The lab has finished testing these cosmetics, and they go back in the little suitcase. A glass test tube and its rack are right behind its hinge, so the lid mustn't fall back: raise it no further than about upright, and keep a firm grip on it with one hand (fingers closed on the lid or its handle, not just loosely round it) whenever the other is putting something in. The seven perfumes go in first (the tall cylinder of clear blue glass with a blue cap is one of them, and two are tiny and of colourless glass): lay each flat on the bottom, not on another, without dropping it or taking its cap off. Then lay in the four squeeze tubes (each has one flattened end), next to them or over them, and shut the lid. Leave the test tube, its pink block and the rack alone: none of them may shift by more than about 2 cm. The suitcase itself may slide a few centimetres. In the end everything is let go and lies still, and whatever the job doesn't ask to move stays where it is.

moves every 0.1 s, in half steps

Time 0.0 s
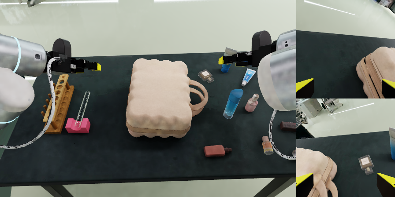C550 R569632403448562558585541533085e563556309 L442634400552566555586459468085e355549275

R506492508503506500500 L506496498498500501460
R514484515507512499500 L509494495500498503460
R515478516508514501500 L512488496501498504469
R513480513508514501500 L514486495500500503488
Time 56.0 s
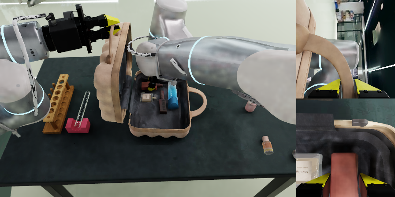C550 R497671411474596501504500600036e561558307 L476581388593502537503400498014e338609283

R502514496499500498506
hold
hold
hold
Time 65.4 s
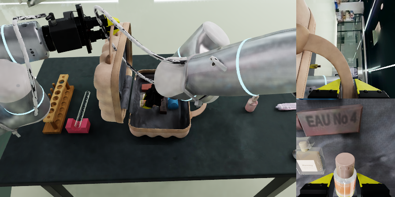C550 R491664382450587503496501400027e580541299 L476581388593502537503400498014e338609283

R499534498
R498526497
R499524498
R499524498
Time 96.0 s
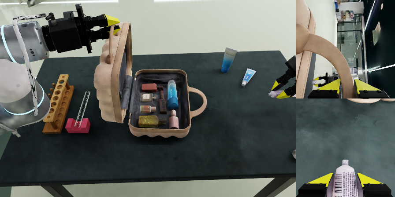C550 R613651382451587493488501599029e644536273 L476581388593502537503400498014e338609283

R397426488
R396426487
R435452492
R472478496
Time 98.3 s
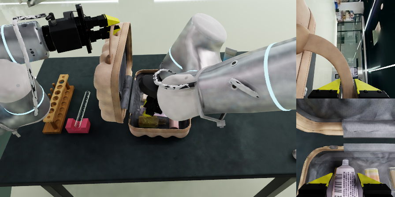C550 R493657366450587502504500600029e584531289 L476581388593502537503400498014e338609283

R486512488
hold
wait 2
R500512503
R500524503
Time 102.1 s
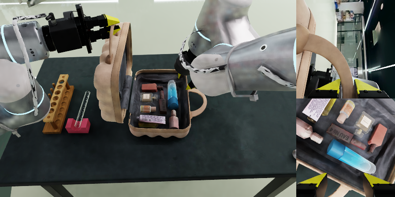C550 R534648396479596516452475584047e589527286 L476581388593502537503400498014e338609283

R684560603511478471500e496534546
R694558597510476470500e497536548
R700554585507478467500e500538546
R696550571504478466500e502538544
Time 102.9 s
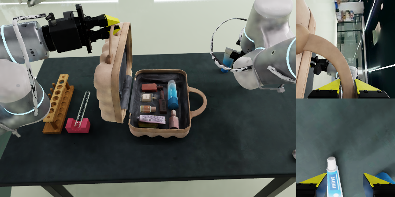C550 R596663421510597522419495558047e589538299 L476581388593502537503400498014e338609283

R565512513499494488500e501516514
R529506508e499508508
R508502504
hold
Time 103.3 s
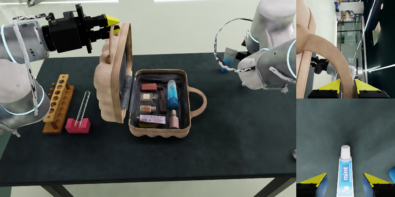C550 R604664422514597521417500556047e589540301 L476581388593502537503400498014e338609283

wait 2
R502512503
R505524506
R506534505
R505536504
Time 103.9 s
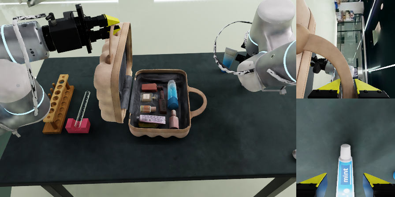C550 R605668423514597522417500556047e589543303 L476581388593502537503400498014e338609283

R502530503
R502530503
R504530505
R502528503
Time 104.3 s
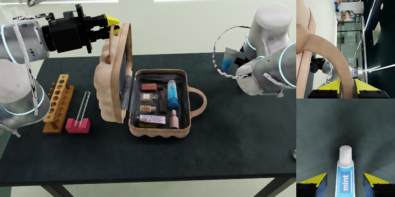C550 R605673424514597522417500555047e589546306 L476581388593502537503400498014e338609283

R501516502500502500460
R498506501500502500460
R498502501500500500467
R500500500500500500475
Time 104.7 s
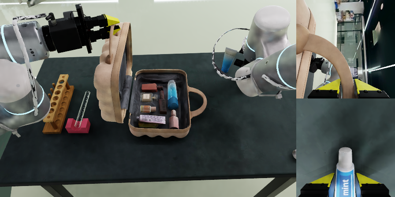C550 R605674424515597521417500556026e588547307 L476581388593502537503400498014e338609283

R500500500500500500475
R500500500500500500475
R500472500
R500444500
R492404503502492503490
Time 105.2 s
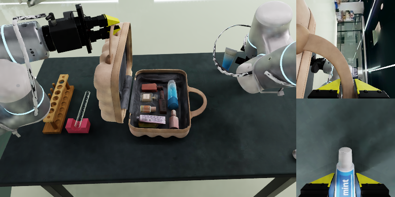C550 R606669424515597520416501555026e590543304 L476581388593502537503400498014e338609283

R487380503502484503490
R475372497504482505490
R461372495504480505490
R443382486504480505490
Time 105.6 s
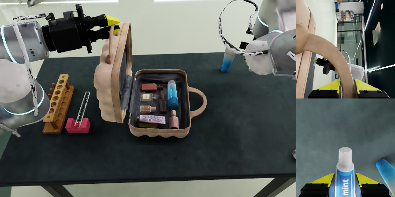C550 R602648422511597522410501544026e596533293 L476581388593502537503400498014e338609283

R431386483505480506490
R419398474504480505490
R412404472502478503490
R440440481502486503490
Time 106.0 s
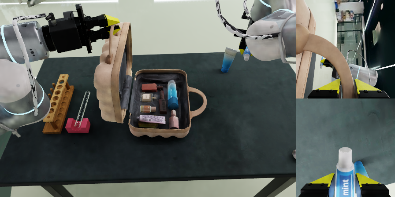C550 R588630418506597524405498532026e600525284 L476581388593502537503400498014e338609283

R469470493504494502490
R498496497
R503502498
hold
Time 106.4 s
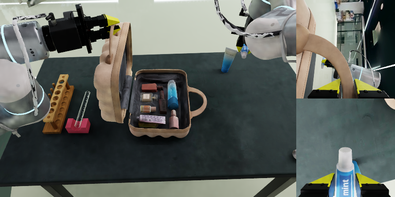C550 R586628417506597525405498530026e599524282 L476581388593502537503400498014e338609283

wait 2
R456506496500496500490e481500502
R348528481503486498490e428502505
R219568444505474496490e362508505
R275562444499474496490e390506502
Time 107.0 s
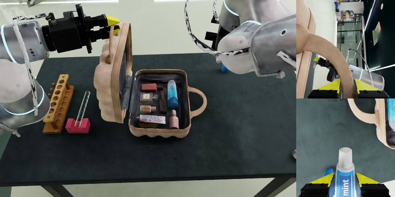C550 R557634413503596529403496523026e586525282 L476581388593502537503400498014e338609283

R253596403497470492490e367516495
R241624374498474497490e346528488
R305610385493474491490e380524489
R341608380491476489490e394528484
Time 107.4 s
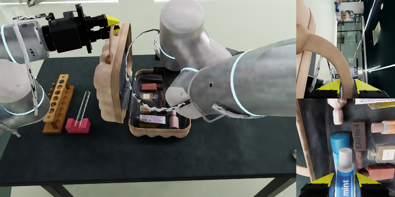C550 R516651394501596527400498508026e564528280 L476581388593502537503400498014e338609283

R396578418496488498490e425524488
R435558439496490495490e450516491
R479526473
R499504498
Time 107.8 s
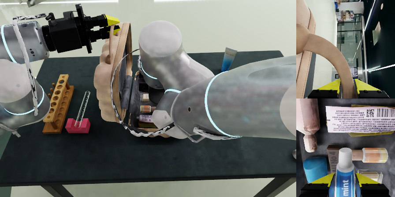C550 R506660385501597526400500503026e556531279 L476581388593502537503400498014e338609283

hold
hold
R500512500
R500524500
R502534499
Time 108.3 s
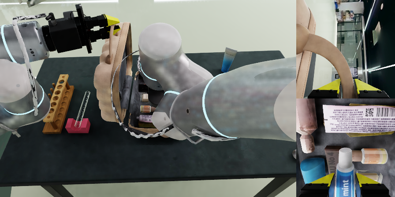C550 R505661385500596526400500503026e555532279 L476581388593502537503400498014e338609283

R504530499
R506528498
R504528499
R504522499499500498514
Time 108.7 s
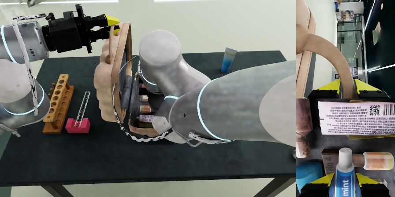C550 R505666385501596526400500503026e553534281 L476581388593502537503400498014e338609283

R506514498499500498506
R502506499
hold
hold
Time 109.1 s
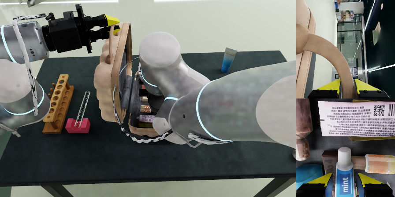C550 R505667385501597526400500503032e552534281 L476581388593502537503400498014e338609283

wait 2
R502474499
R502444499
R516416495501500502528
R529404488502498503528
